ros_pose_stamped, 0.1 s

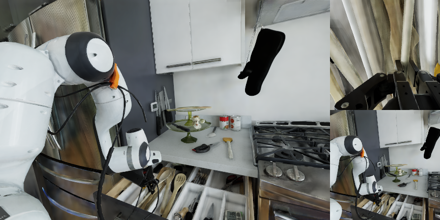R 506 45 -110, 17 -3 -99, 20 98 0, 11. Camera -40 -362 416, 87 46 -17, 45 -89 -9
pose: {position: {x: 0.5058, y: 0.0453, z: -0.1102}, orientation: {x: 0.100, y: 0.991, z: -0.009, w: 0.086}}
gripper: {position: 0.0112}

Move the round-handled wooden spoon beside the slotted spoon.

pose: {position: {x: 0.5076, y: 0.0407, z: -0.0762}, orientation: {x: 0.093, y: 0.994, z: -0.006, w: 0.064}}
gripper: {position: 0.0000}
